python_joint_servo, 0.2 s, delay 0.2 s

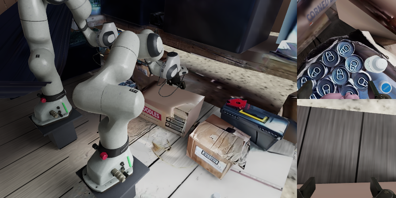R joints 28 60 -14 -83 21 161 -2, 767 -68 177, 36 4 -93, 12 -99 0, 88. L joints -27 6 26 -143 -21 157 62, 521 271 325, 18 -10 -98, -71 -70 -6, 88. Camera -296 -744 921, 61 56 -56, 68 -74 0
right.servo_j([0.489, 1.043, -0.244, -1.447, 0.360, 2.805, -0.038])
right.gripper.move(0.088)
left.servo_j([-0.467, 0.111, 0.447, -2.491, -0.360, 2.742, 1.089])
left.gripper.move(0.088)

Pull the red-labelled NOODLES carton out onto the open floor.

right.servo_j([0.510, 0.960, -0.238, -1.604, 0.365, 2.771, -0.033])
